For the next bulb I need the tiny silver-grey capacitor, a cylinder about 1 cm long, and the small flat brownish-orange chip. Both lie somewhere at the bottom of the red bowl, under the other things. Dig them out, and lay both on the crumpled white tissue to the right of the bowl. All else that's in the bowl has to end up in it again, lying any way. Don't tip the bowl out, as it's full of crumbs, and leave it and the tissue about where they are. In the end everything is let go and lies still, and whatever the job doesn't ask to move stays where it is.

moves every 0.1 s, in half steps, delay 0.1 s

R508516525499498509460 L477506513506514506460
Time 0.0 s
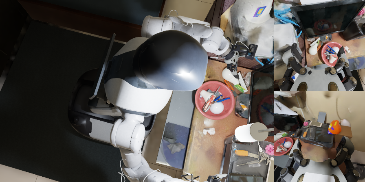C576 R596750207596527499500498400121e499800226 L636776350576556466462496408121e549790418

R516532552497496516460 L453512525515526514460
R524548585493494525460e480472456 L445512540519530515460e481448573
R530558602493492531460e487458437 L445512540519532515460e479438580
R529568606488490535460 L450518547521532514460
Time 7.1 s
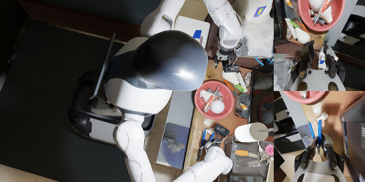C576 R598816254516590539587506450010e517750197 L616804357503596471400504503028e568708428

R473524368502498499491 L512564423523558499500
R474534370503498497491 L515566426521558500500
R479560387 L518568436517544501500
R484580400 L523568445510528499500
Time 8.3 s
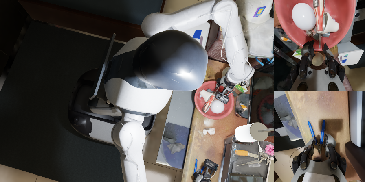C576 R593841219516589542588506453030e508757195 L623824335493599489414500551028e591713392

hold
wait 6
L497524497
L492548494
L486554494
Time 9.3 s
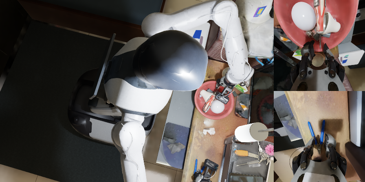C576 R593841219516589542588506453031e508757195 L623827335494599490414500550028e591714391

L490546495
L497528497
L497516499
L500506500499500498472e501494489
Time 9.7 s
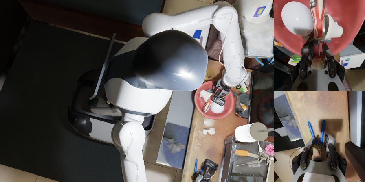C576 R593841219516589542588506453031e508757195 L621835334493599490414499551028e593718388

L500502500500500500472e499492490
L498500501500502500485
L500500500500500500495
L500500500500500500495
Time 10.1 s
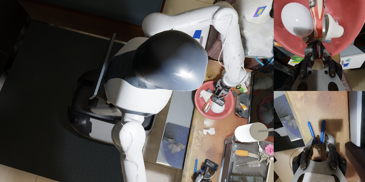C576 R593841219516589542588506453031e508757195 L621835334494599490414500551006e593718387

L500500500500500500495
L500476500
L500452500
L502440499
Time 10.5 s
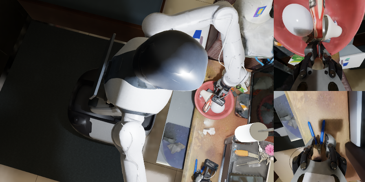C576 R593841219516589542588506453031e508757195 L621831334493599490414499551006e592715388

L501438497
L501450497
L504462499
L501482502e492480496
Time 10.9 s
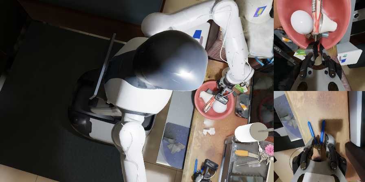C576 R593841219516589542588506453031e508757195 L621822334493599490414499551000e590709390

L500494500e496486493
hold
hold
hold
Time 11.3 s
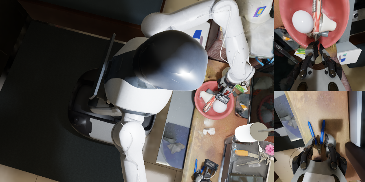C576 R593841219516589542588506453031e508757195 L621820334494599490414500551000e590708389

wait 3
L513518500496508501528
L527536500495514504528
L523548501497510503520
L515552495497506503500
L502544493e510522472
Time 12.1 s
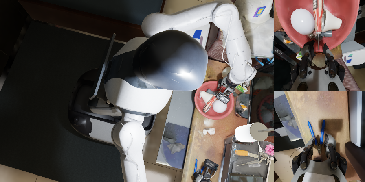C576 R593841219516589542588506453031e508757195 L625827334491599487418500557027e592714388

L499536498e505510469
L499522503
L501514502
L502506499502500499473
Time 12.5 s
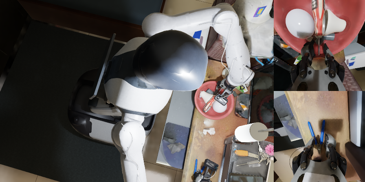C576 R593841219516589542588506453031e508757195 L625834333490599487419499558027e593717384

L502502499502500499473
L503500501499500498485
L501500504
L501500504
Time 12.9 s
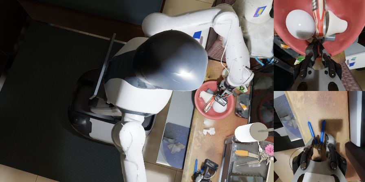C576 R593841219516589542588506453031e508757195 L625834332490599487419500558000e593717384

hold
L503500503
L503500503
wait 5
L500500500500500500526
L500500500500500500526
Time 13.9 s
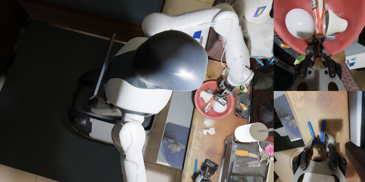C576 R593841219516589542588506453031e508757195 L625834333491599487419500558003e593717384

L500500500500500500519
hold
hold
hold
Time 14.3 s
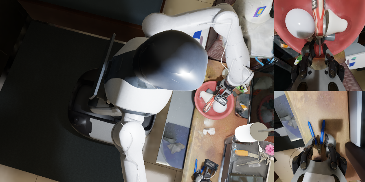C576 R593841219516589542588506453031e508757195 L625834333491599487419500558025e593717384

hold
L498510501
L499520503
L498514501501500502474
L497504499501500502474e500498487
L499500496500500500487
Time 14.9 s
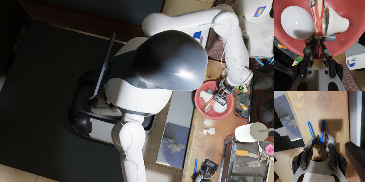C576 R593841219516589542588506453031e508757195 L625836333490599487419499558010e593719384

L499500498500500500495
L499500498500500500495
L499500498500500500495
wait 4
L499488498
L499474498
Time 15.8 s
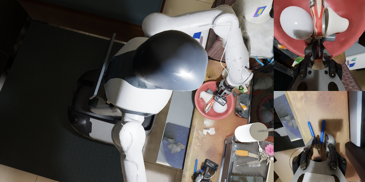C576 R593841219516589542588506453031e508757195 L625836333490599487418499558006e593717383

L500460500
L503452501
L502452499e486458496
L501454497e485456492
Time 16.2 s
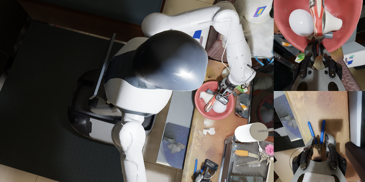C576 R593841219516589542588506453031e508757195 L625828333490599487418499558006e592713383

L500472500
L501490502
hold
hold
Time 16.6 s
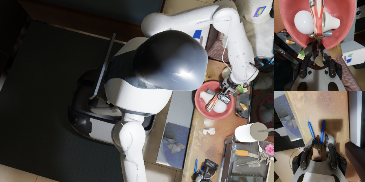C576 R593841219516589542588506453031e507755195 L625824333490599487418499558006e589706384

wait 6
R496462501 L493468513
R492424502500502500500 L488436523500498500495
R498394526499510496500 L485420545497494499495
R498386549497516497500 L478422563497494499495
R501416590497522497519 L467446588498490501495e447442573
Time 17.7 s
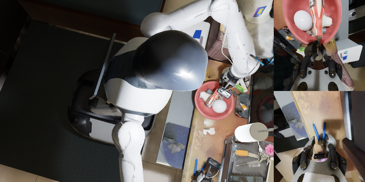C576 R591826223518590540585506447031e504751193 L621812340490599486417499556006e585699391

R509450617496534495519 L461464598496490501495e443454579
R505474637499532496512 L459476609496490501495
R504482641499530498500 L461478609494488502495
R507486644499528498500 L464480607495486504495
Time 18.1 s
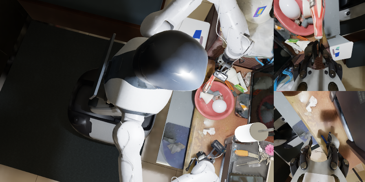C576 R594817244531590531568502426050e504750193 L613805361490598484414500551006e573692408

R507486649499528498500e580546529 L473482609494486502495e430490572
R504488635499526498500e585550538 L482484604494488502495e435488554
R502490627501520497500 L489486604498488501495
R502494594499514498500 L495490579498490501495
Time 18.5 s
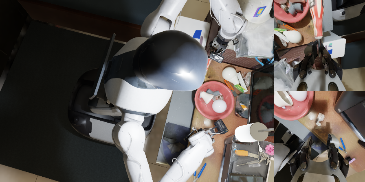C576 R596814272540590520545500411050e519756199 L607802386489597480410499543006e560691424

R501494571500508500500 L498492555497492499495
R501496535 L502494527e491482490
R500498515 L503498510e504478478
L502498506
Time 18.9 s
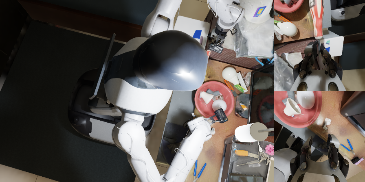C576 R596813281540590518542500409050e528759204 L607801392490597478408500540006e555690428

hold
hold
hold
R502504520491474497506
R504506541482448495506
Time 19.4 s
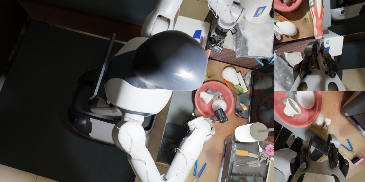C576 R596814282540590519549497413052e530758205 L607801392490597478408499540006e555689426

R505506551479438494500
R507506550479438494500
R505508551479440494500
R506506553479440494500
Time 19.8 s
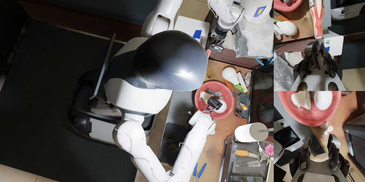C576 R597815291535591522579484440055e537756210 L607801392490597478408500540006e555689426

R506506553477438495500
R506506553477438495500
R506506553479438494500
R506506553479438494500
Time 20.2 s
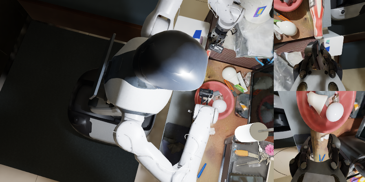C576 R598817302528594521596475485055e546752218 L607801392490597478408500540006e555689426

R505508551479440494500
R506508553479440494500
R505510551479438494500
R507512550479438494500
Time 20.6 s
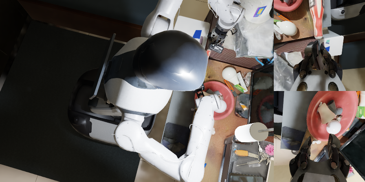C576 R599818312523596518590472533055e554749229 L607801392490597478408500540006e555689426

R510524558479444494500
R510534566482446495500
R506536559487458498500e525488572
R504534545489472499500e519480561
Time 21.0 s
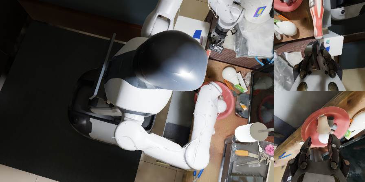C576 R600825326520597514566476571055e560748242 L607801392490597478408500540006e555689426

R506516519493486498500
R500504506
hold
hold
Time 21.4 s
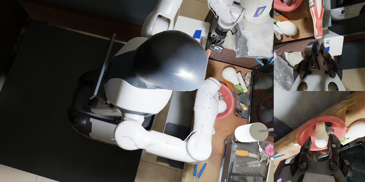C576 R601827328520597512561477576055e562746248 L607801392490597478408500540006e555689426

R506522505
R509544510
R505558511e505510530
R504558511e506500534
R509546503
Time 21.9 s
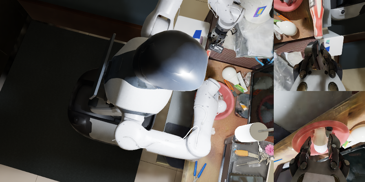C576 R603836330520597513562477575055e562749252 L607801392490597478408500540006e555689426

R507536502
R501524504e505486522
R499514503e507474521
R504502499497498497460
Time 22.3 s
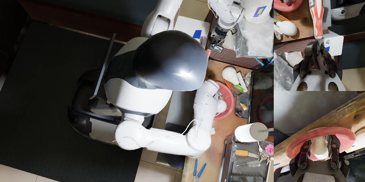C576 R604842331520597513562477575055e563748256 L607801392490597478408500540006e555689426

R502500499497500499460
R498502501498500501460
R498502501501500502460
R498502501501500502460
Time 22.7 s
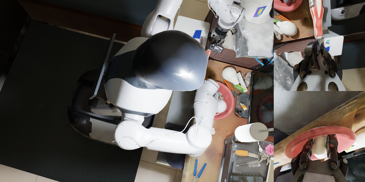C576 R605841331521597512561478576042e563746257 L607801392490597478408500540006e555689426

R498502501500500500460
R497470499
R496440499
R503432503
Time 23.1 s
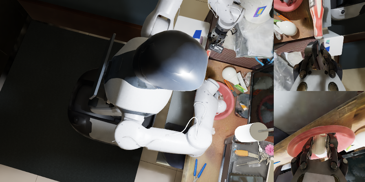C576 R604836330520597512562478576042e563743257 L607801392490597478408500540006e555689426

R503444501e501440502
R500470500e500456506
R503488497
hold
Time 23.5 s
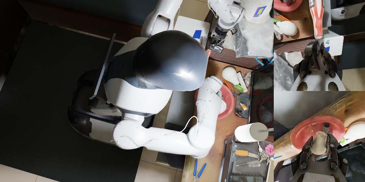C576 R605829330521597512562477575042e563736256 L607801392490597478408500540006e555689426

hold
hold
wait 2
R497504497502476512490
R491506492503452524490
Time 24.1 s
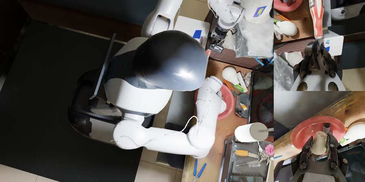C576 R603829331516598514555479581042e563736256 L607801392490597478408500540006e555689426

R498508482504450526490
R495510483505446528490e502462546
R493516477501440531490e501462569
R497516470499434530490e500486580
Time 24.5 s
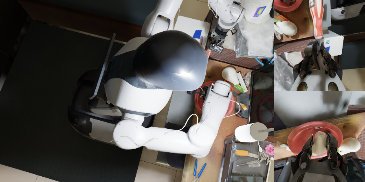C576 R601831331493597521530481594042e563735260 L607801392490597478408500540006e555689426

R494528466497444524490e499516565
R489542466495456518490e500538546
R495544483496484508490
R496538499
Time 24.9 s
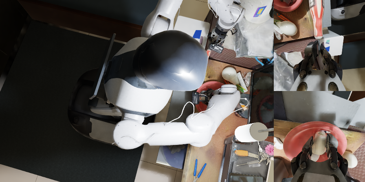C576 R599836326476596516504484599042e563737268 L607801392490597478408500540006e555689426

R500522500500500500514
R500514494498500501512
R498508494498500501511
hold
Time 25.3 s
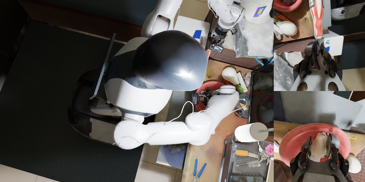C576 R599840326475596516504485599051e563739269 L607801392490597478408500540006e555689426

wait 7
R502466499499502498500
R502432499499506498500
R522410491500518494500
R538410482499528490500
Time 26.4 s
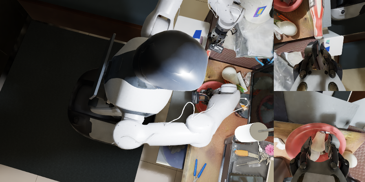C576 R599832325476596516508485599051e563734267 L607801392490597478408500540006e555689426

R549438474497546484540
R552466471498560480540
R551486467498562482535
R551496467499562484515
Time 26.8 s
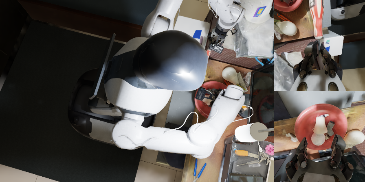C576 R612822319499598518546485588093e563729255 L607801392490597478408500540006e555689426

R550512472500556487505
R551524469498552486500
R542532479499534490500e503500516
R529536485501518496500e505492528
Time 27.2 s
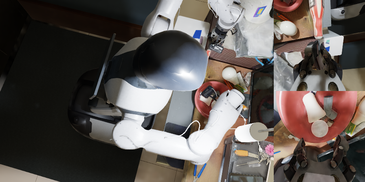C576 R621826314513598516572479566098e562733251 L607801392490597478408500540006e555689426

R521518485497508497500
R507504496
hold
hold
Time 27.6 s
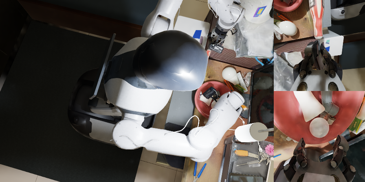C576 R624828313515598515574479564098e563733254 L607801392490597478408500540006e555689426

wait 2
R503522501500508500500
R501546504500518500500
R497558509500514500500
R497558511501508502500e503532530
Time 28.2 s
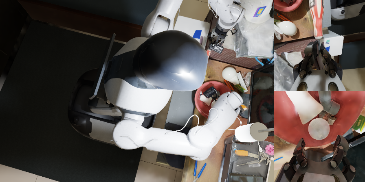C576 R625835313517598513579478558098e563736256 L607801392490597478408500540006e555689426

R502548508e503526529
R503538503
R503524503
R499514504
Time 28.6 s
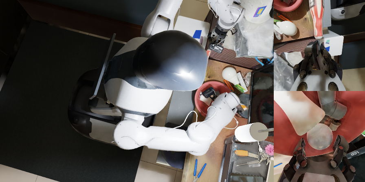C576 R625842314516598513580479556098e564741260 L607801392490597478408500540006e555689426

R501506502500500500460
R499504503500500500460
R500502500500500500460
R498502501500500500460
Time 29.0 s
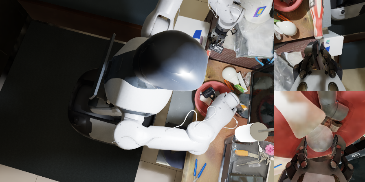C576 R625843314517598513580479556084e564742260 L607801392490597478408500540006e555689426

R498502501500500500460
R498502501500500500460
R498472501
R498444501
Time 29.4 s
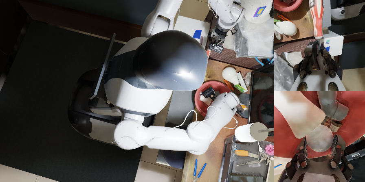C576 R625843314516598512580480556084e564741260 L607801392490597478408500540006e555689426

R506422500
R506420500
R504434501
R504450501
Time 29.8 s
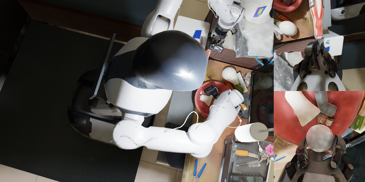C576 R625829315516598512580480556084e563733258 L607801392490597478408500540006e555689426

R504474499e497472505
R502490499e498482507
hold
hold
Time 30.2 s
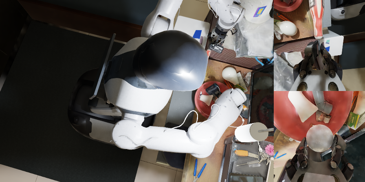C576 R625825314517598513580479556084e563728257 L607801392490597478408500540006e555689426

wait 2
R483488472503510501490
R466478444504522501490
R456472407505532503490
R448474388508536504490
